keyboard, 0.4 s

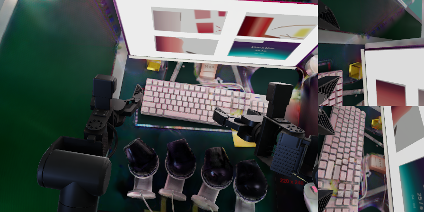R 209 736 283, -25 73 63, 96 28 5, 98. L -105 723 359, 15 53 83, 98 1 -18, 86. Camera 839, 0 93 37, 100 0 0

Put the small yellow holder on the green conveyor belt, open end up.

R> d89 f37 w35 k5 e11 j1 z10 L> d67 f35 w46 i1 q5 x5
